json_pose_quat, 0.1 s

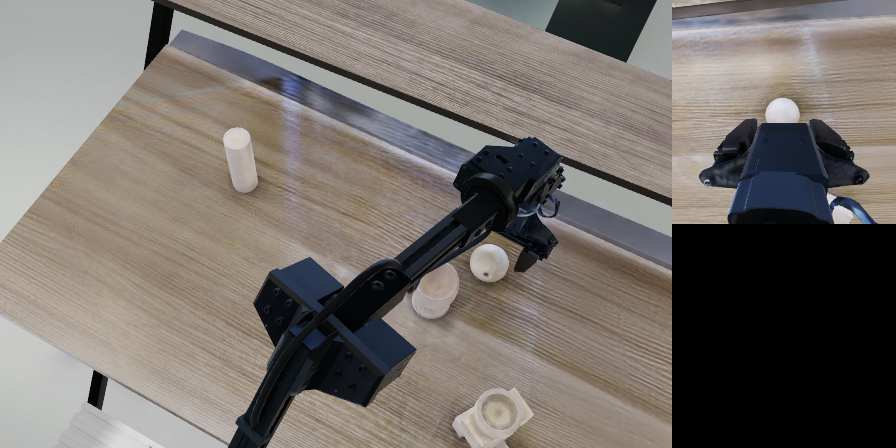R 412 -112 69, 0 1 -100, -8 -100 -1, 55. Camera -2 -134 810, 42 22 -88, 46 -89 0
{"arm": {"position": [0.412, -0.112, 0.069], "rotation": [0.006, -0.999, 0.039, 0.000], "gripper": 0.055}}

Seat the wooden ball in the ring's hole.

{"arm": {"position": [0.413, -0.110, 0.069], "rotation": [-0.003, -0.999, 0.037, -0.005], "gripper": 0.056}}
